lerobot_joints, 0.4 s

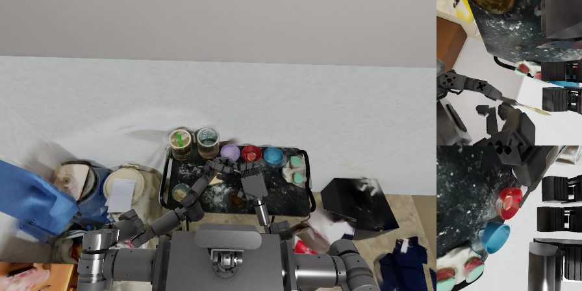R joints -122 124 -116 105 125 -32 -15, 448 -124 167, 65 -6 -76, -74 18 -65, 5, tips -60 -82 122, -60 -94 119, -33 -103 110, -6 -90 64. L joints -111 -94 -36 75 -148 34 -141, 472 -52 151, -26 -94 20, 59 -32 -74, 23, tips -58 91 120, -58 118 115, -34 142 123, -11 105 32. Camera -86 26 1335, 51 0 -86, 3 -100 1
{"right_j1.pos": -122.2, "right_j2.pos": 124.1, "right_j3.pos": -115.9, "right_j4.pos": 104.9, "right_j5.pos": 125.3, "right_j6.pos": -31.6, "right_j7.pos": -15.2, "right_grip.pos": 4, "right_thumb_x.pos": -60.4, "right_thumb_y.pos": -81.7, "right_thumb_z.pos": 122.1, "right_index_x.pos": -59.8, "right_index_y.pos": -94.2, "right_index_z.pos": 118.7, "right_middle_x.pos": -33.5, "right_middle_y.pos": -103.2, "right_middle_z.pos": 109.9, "right_ring_x.pos": -5.5, "right_ring_y.pos": -90.0, "right_ring_z.pos": 64.2, "left_j1.pos": -110.8, "left_j2.pos": -94.3, "left_j3.pos": -35.8, "left_j4.pos": 74.8, "left_j5.pos": -148.4, "left_j6.pos": 34.3, "left_j7.pos": -141.4, "left_grip.pos": 18, "left_thumb_x.pos": -57.8, "left_thumb_y.pos": 91.3, "left_thumb_z.pos": 120.1, "left_index_x.pos": -57.5, "left_index_y.pos": 117.5, "left_index_z.pos": 115.3, "left_middle_x.pos": -34.2, "left_middle_y.pos": 141.8, "left_middle_z.pos": 123.3, "left_ring_x.pos": -11.2, "left_ring_y.pos": 104.8, "left_ring_z.pos": 31.9}

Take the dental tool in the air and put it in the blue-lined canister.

{"right_j1.pos": -122.2, "right_j2.pos": 124.1, "right_j3.pos": -115.9, "right_j4.pos": 104.9, "right_j5.pos": 125.3, "right_j6.pos": -31.6, "right_j7.pos": -15.2, "right_grip.pos": 3, "right_thumb_x.pos": -60.3, "right_thumb_y.pos": -81.6, "right_thumb_z.pos": 122.2, "right_index_x.pos": -59.7, "right_index_y.pos": -94.0, "right_index_z.pos": 118.4, "right_middle_x.pos": -33.3, "right_middle_y.pos": -102.6, "right_middle_z.pos": 109.2, "right_ring_x.pos": -5.6, "right_ring_y.pos": -89.9, "right_ring_z.pos": 63.8, "left_j1.pos": -110.5, "left_j2.pos": -95.0, "left_j3.pos": -35.9, "left_j4.pos": 74.3, "left_j5.pos": -147.6, "left_j6.pos": 34.1, "left_j7.pos": -142.0, "left_grip.pos": 13, "left_thumb_x.pos": -57.8, "left_thumb_y.pos": 94.1, "left_thumb_z.pos": 116.6, "left_index_x.pos": -56.6, "left_index_y.pos": 114.7, "left_index_z.pos": 113.4, "left_middle_x.pos": -32.9, "left_middle_y.pos": 138.3, "left_middle_z.pos": 121.9, "left_ring_x.pos": -11.1, "left_ring_y.pos": 104.8, "left_ring_z.pos": 32.3}
